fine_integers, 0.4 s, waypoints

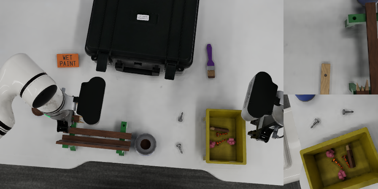R 310 -259 101, -9 14 -99, 97 -22 -12, 25. L 292 198 81, 0 0 -100, -100 2 0, 17. Camera 156 3 975, 23 2 -97, 10 -99 0
30967,-25887,10107,-23344,-18415,-310,2542,29206,19767,8066,22024,-22403,-4,1686

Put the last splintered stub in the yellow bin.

30960,-25895,10120,-23343,-18431,-291,2462,30583,8045,8372,16097,-25784,3014,0
